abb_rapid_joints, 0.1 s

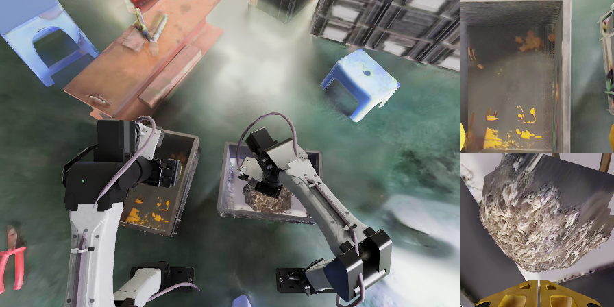R joints 28 96 83 -78 5 -36, 269 -103 149, 2 -8 -100, 90 -43 6, 0. L joints 0 76 91 -79 5 10, 283 215 285, 44 -9 -89, -20 -98 0, 94. Camera 66 27 877, 39 -1 -92, 1 -100 1
T_ROB_R: MoveAbsJ [28.2,96.2,83.3,-78.3,5.4,-36.0], vmax, fine, tool0;
T_ROB_R: g_MoveTo 0.0;
T_ROB_L: MoveAbsJ [-0.1,76.1,90.7,-78.7,5.4,10.2], vmax, fine, tool0;
T_ROB_L: g_MoveTo 94.0;

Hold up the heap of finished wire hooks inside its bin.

T_ROB_R: MoveAbsJ [28.2,96.2,82.6,-77.3,5.4,-36.1], vmax, fine, tool0;
T_ROB_L: MoveAbsJ [0.9,76.1,90.9,-78.9,5.4,10.2], vmax, fine, tool0;
